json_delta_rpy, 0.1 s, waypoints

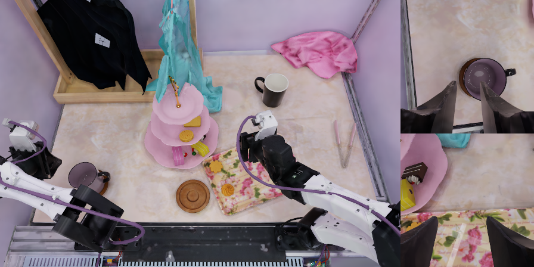R 272 -132 123, 86 35 -37, 33 -94 -11, 62. L 175 432 206, 79 -13 -60, -11 -99 8, 29. Camera -180 -23 954, 50 4 -86, 1 -100 -5

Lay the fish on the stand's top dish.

{"right": {"position": {"x": -23.4, "y": -62.3, "z": -14.7}, "rotation": {"roll": -3.5, "pitch": 1.7, "yaw": -23.5}, "grip": 0.75}, "left": {"position": {"x": -0.4, "y": -0.4, "z": 0.1}, "rotation": {"roll": -0.1, "pitch": 0.5, "yaw": -0.1}, "grip": 0.34}}
